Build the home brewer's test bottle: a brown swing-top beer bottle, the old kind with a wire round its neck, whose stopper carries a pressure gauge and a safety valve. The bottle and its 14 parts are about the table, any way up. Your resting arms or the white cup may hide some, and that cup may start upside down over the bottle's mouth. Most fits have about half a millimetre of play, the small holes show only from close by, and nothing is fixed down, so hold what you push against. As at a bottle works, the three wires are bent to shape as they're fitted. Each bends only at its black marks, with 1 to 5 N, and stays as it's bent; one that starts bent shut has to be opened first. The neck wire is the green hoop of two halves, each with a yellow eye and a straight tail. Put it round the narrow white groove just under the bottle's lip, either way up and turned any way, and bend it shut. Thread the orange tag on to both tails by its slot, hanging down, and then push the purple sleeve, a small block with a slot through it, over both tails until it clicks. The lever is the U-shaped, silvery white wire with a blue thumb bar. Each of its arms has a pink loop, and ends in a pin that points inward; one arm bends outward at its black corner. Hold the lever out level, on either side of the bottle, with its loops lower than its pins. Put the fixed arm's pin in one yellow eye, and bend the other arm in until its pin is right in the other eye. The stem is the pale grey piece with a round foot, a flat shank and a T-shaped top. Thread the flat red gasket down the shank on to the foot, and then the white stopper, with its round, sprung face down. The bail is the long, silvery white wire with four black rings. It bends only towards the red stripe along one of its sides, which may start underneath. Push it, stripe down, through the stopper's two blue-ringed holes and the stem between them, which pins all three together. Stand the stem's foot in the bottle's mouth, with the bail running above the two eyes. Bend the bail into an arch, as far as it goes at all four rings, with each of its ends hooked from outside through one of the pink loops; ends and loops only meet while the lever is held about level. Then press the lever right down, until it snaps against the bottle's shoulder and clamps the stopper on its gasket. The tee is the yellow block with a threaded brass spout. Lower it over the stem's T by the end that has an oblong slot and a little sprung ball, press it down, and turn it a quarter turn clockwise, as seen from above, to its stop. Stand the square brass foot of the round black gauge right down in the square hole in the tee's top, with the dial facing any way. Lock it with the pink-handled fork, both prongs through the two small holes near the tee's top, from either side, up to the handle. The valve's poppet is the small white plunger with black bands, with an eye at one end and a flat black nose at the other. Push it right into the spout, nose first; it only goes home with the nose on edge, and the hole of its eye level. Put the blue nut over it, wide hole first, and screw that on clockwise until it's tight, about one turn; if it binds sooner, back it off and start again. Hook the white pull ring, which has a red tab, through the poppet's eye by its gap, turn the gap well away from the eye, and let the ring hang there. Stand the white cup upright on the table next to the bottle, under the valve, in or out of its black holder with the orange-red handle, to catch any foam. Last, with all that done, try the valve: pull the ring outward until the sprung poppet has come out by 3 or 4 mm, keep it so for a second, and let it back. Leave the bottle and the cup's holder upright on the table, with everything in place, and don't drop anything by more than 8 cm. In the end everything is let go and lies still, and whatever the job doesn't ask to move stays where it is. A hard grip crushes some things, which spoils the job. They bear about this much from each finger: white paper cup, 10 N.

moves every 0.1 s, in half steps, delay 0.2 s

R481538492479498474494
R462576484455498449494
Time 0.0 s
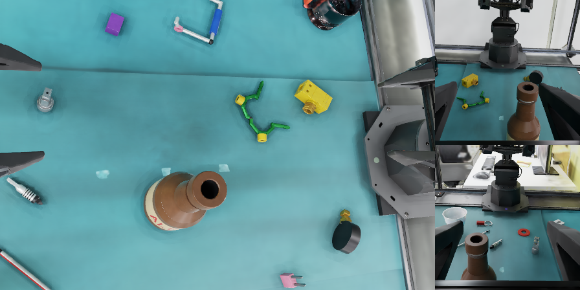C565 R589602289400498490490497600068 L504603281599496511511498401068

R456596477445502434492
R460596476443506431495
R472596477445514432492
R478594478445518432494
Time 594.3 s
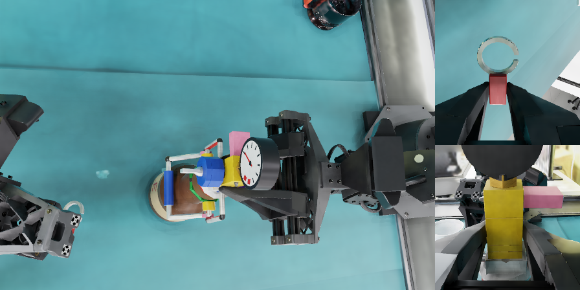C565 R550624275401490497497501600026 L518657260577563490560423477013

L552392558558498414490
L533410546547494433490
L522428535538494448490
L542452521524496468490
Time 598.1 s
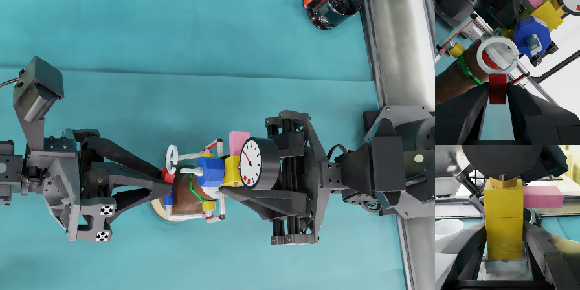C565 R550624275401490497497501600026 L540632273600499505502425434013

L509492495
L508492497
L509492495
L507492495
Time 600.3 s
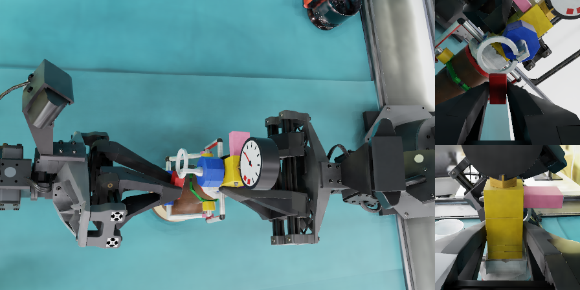C565 R550624275401490497497501600025 L542630272600498505501425433013

L500504498
L500506496498498502490
L500506496492500501490
L501504492488500501490
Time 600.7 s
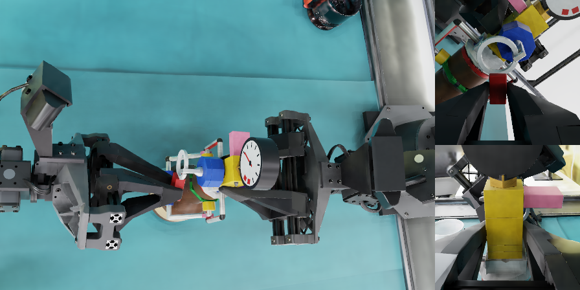C565 R550624275401490497497501600025 L542630272600496505501425434013

L499504494484500502490
L499504494482500502490
L498502496482500502490
L500500496482500500490
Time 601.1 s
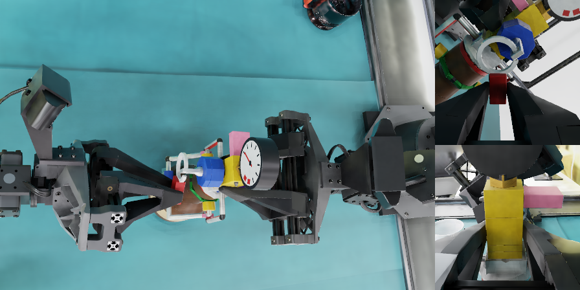C565 R550624275401490497497501600025 L542630271600497505501421439013

L498502496482500500490
L499502494482500500490
L498500496482500502490
L498500496482500502490
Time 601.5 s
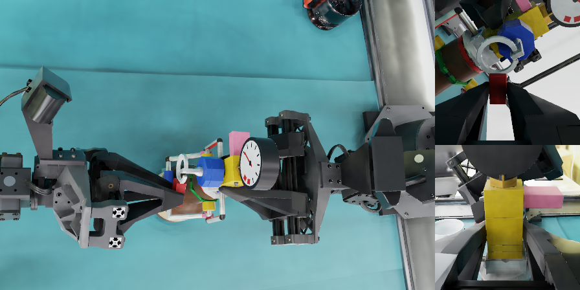C565 R550624275401490497497501600025 L542629270600497506500415448013

L499500494482500500490
L499498494482500500490
L500498496482500500490
L498498496482500500490
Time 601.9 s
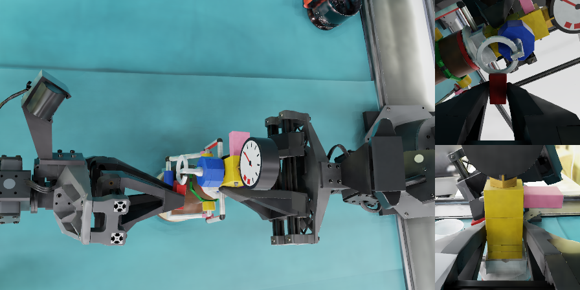C565 R550624275401490497497501600025 L542629269600497506500410457013

L498498496482500500490
L499498494482502500490
L498498496482502500490
L500496496484500500490
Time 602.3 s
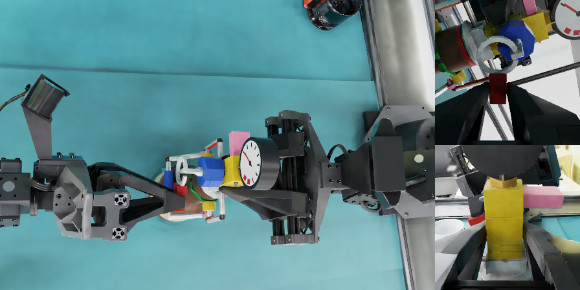C565 R550624275401490497497501600025 L542628269600497507500405468013

L498498496484500500490
L498496496484500500490
L500496496486500500490
L500496496488500501490
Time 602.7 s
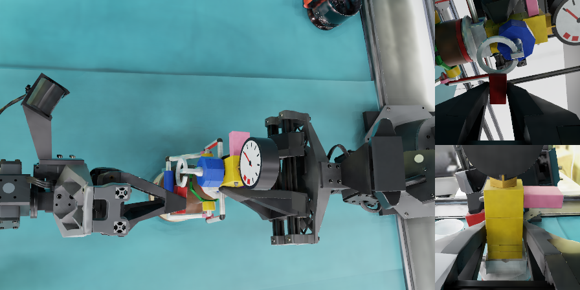C565 R550624275401490497497501600025 L542627268600498507499402478013

L500496496490500501490
L498496496492500499490
L498496498494500499490
L500496498
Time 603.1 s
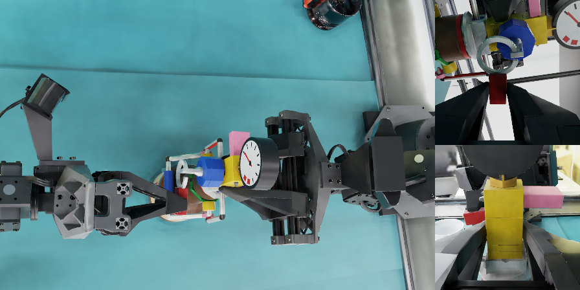C565 R550624275401490497497501600025 L542627268600499507500401483013

hold
hold
hold
hold
hold
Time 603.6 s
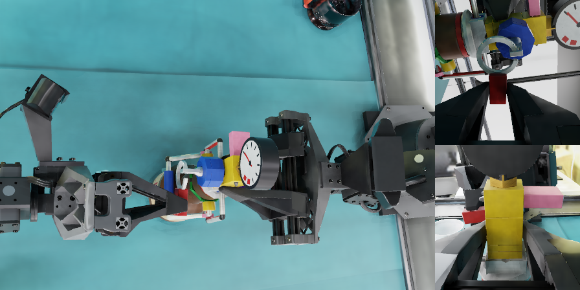C565 R550624275401490497497501600025 L542627267600499507500401485013

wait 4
L500500502
L500502502508500501490
L500504504512500501490
L499506506516500500490
L499508506516500500490
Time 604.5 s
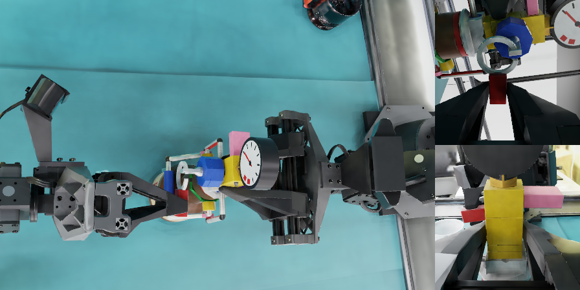C565 R550624275401490497497501600025 L542626267600498506499401484013

L499508508518500502490
L499510510520500502490
L499512510520500502490
L497512512518498502490
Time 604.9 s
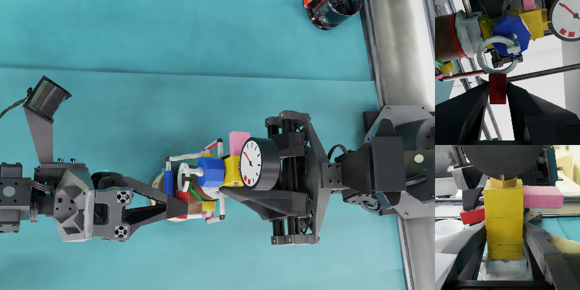C565 R550624275401489497497501600025 L542627267600498505499403476013

L499510512518498500490
L497512510518498500490
L497510510520498500490
L497510510520498500490
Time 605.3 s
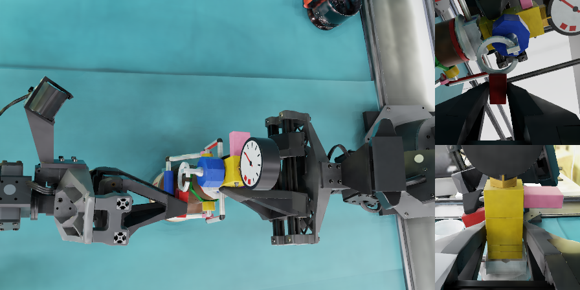C565 R550624275401489497497501600025 L542627267600498505500406467013

L497510510518498502490
L497510508518500502490
L497510508518500502490
L497510508520498500490
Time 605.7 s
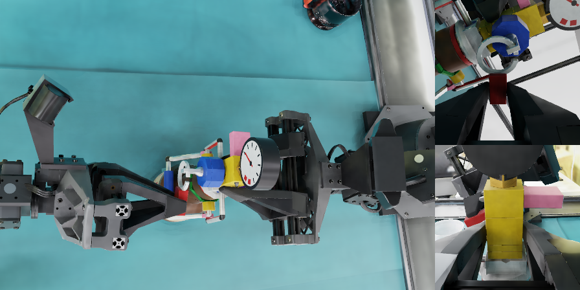C565 R550624275401489497497501600025 L542628268600498505500409458013

L497512508526498501490
L497512508532500501490
L497514510538500502490
L497516510544500501490
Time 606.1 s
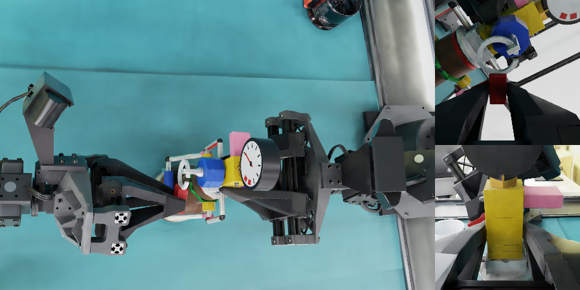C565 R550624275401489497497501600025 L542629269600498505501417445013

L497516510546500501490
L497514510546500501490
L497514510544500503490
L497512508544500501490
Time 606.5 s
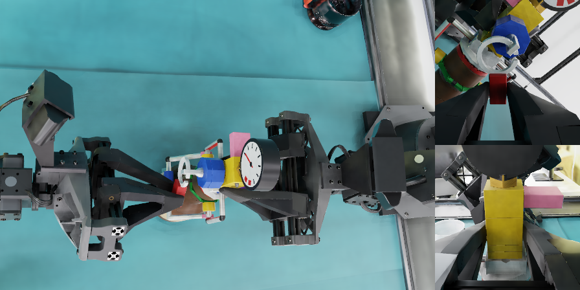C565 R551624274401489497497501600025 L542630270600497505502432427013

L497512510544500501490
L497512510544500501490
L495512510544500503490
L495512508544502503490
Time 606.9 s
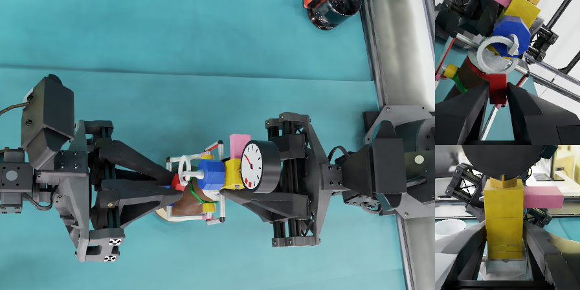C565 R551624274401489496496501600025 L542631272600496505503454411013

L495512508544502503490
L495514506546502503490
L495512508546500503490
L495512510546500503490
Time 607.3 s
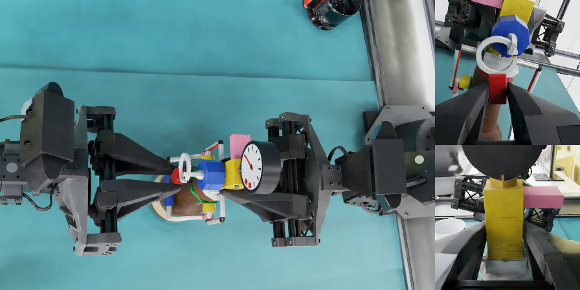C565 R551624274401489496496500600025 L542631274600496504503478402013

L497512508532500503490
L495512506516500504490
L496512504508500503490
L496512502506500503490
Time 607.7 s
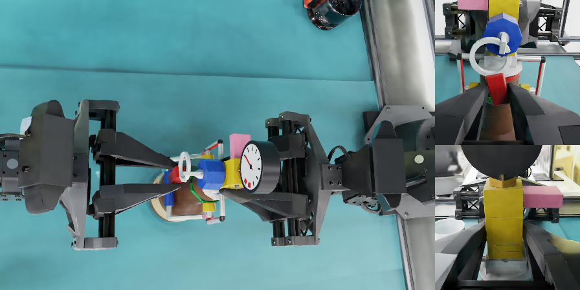C565 R551624274401489496496500600026 L542631274600496503503499400015

L496512504506500503490
L496512504506500503490
L496512502
L496510500
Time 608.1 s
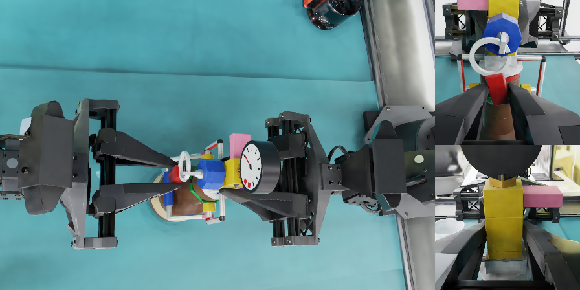C565 R551624274401490497497500600026 L542631275600495503503500400015

L496510500
L498510500
L498508500
L498508498
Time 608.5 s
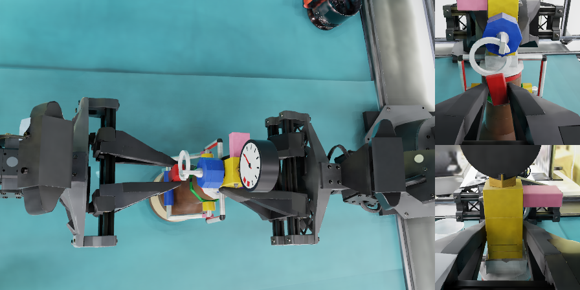C565 R550624275401490497497500600026 L542631275600495503503502400015

L498506498
L498506500
L498506500
L498504500
L498506500
L498506500
L498506500
L498504500
L498504500
L498506500
L498504500
L498504500500500502514
L498506500500500502512
L500504502498500502508
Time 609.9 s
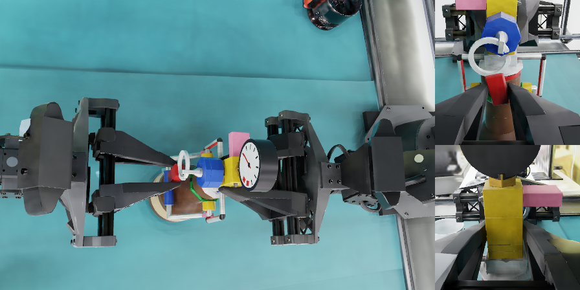C565 R550624275401490497497501600026 L542632275600495503503503400017

L503490506494498497500
L503490506496498496500
L504488504
L504490504
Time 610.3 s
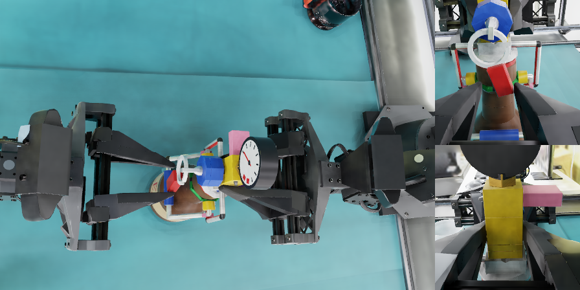C565 R550624275401490498497502600026 L541634274600498502502504400026

L504492502
L504492502
L504494502
L502494500
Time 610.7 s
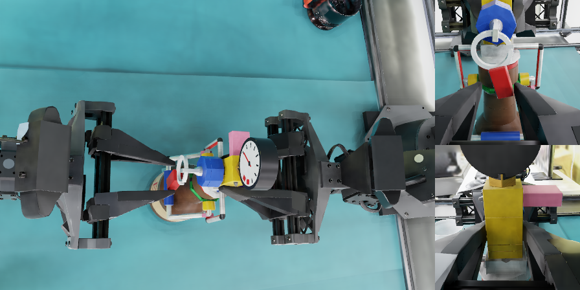C565 R550624275401490497497501600026 L541633274600498502503503400026

hold
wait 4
L500500498500500500494
L500498498500500500494
L500498496500500500494
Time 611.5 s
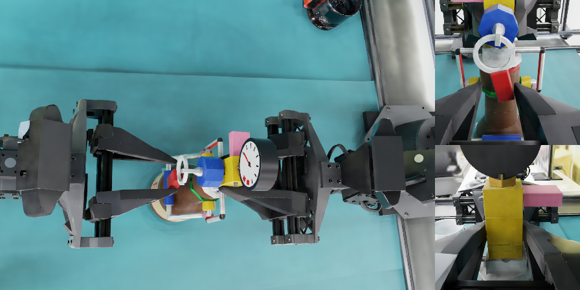C565 R550624275401490497497501600026 L542633275600497503503503400025

L500500496
L500500498500500500495
L501498494
L500498496
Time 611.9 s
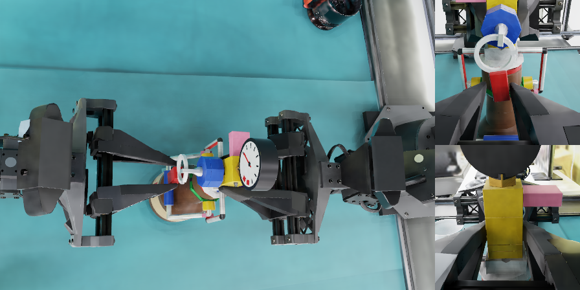C565 R550624275401490497497501600026 L542633275600497504504503400018

L498500496
hold
hold
hold
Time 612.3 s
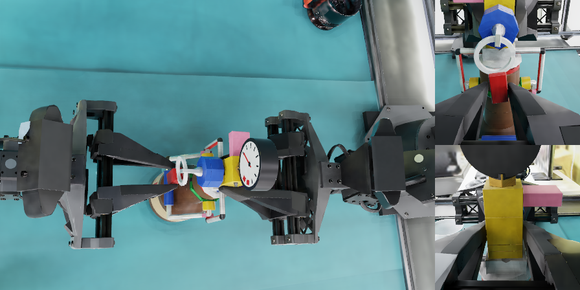C565 R550624275401490497497501600026 L542633275600497503503502400016

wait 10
L500500500500500502506
L500500500500500502506
hold
hold
hold
hold
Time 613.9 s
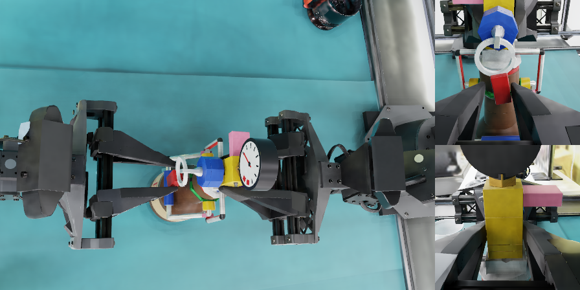C565 R550624275401490497497501600026 L542633275600497503503503400021

L500502500500500500505
L500500500500500500505
hold
hold
hold
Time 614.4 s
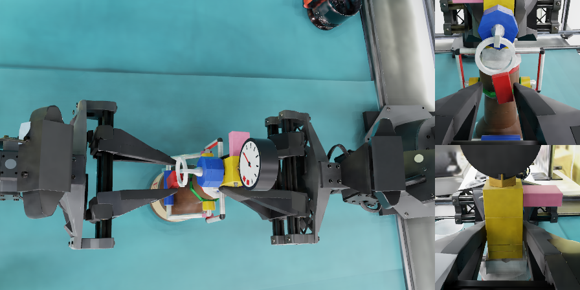C565 R550624275401490497497501600026 L542633275600497503503503400025

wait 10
L476500499
L452500497
L449496486504510496500
L458496477509518495500
L474496463513534493508
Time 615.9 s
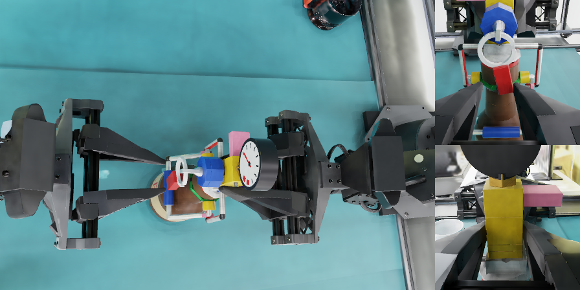C565 R550624275401490497497501600026 L537632274600497502503503400025

L487496456517546494508
L485508448521558496511
L484518444523568496507
L469536450522572502510
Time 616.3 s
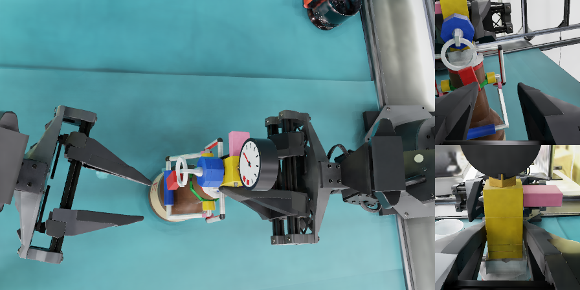C565 R550624275401490497497501600026 L532631266597493479480512403034

L456548461521572508507
L432562475520572516510
L417570487520572522507
L393580507519574530509
